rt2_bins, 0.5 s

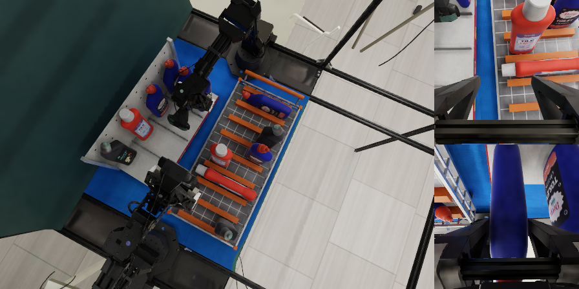R 86 -153 164, -2 -51 -86, 100 -6 0, 44. L -28 156 323, -6 -63 -78, -100 9 0, 62. Camera -139 164 1029, 9 -19 -98, -90 -44 0

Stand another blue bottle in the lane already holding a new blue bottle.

0 128 128 126 127 128 128 244 128 127 126 129 128 128 0
